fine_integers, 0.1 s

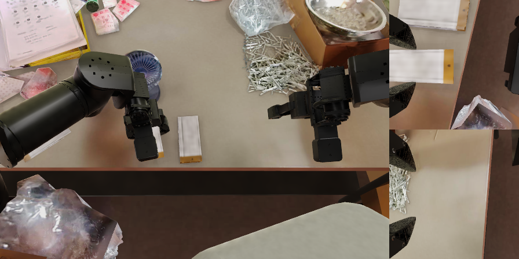R 510 -218 121, 34 0 -94, 0 100 0, 77. L 517 164 45, 9 1 -100, -13 99 0, 57. Camera 135 64 815, 45 -3 -89, -8 -100 0
50955,-21842,12108,23,27905,-55,7743,51662,16380,4502,-2034,30465,61,5688

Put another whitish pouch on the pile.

50958,-21857,12106,46,27905,-50,7742,51727,16111,4688,-1968,30454,52,4096
